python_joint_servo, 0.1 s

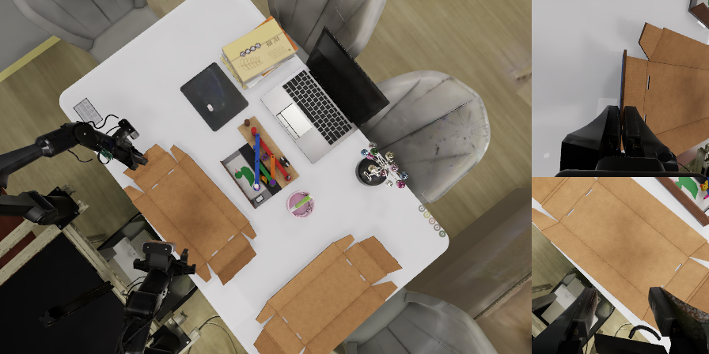R joints 38 78 -60 3 47 -3, 241 -78 156, 28 29 -91, 70 -71 -1, 56. L joints 7 102 -53 -41 48 28, 315 229 52, 23 -45 -86, 5 -88 47, 2. Camera 533 -142 1063, 6 7 -100, 77 -64 0
right.servo_j([0.669, 1.358, -1.041, 0.053, 0.822, -0.044])
right.gripper.move(0.056)
left.servo_j([0.114, 1.773, -0.922, -0.721, 0.846, 0.484])
left.gripper.move(0.002)

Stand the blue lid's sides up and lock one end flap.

right.servo_j([0.583, 1.620, -1.332, 0.272, 0.884, -0.417])
right.gripper.move(0.055)
left.servo_j([0.005, 1.722, -0.966, -0.442, 0.756, 0.215])
left.gripper.move(0.000)
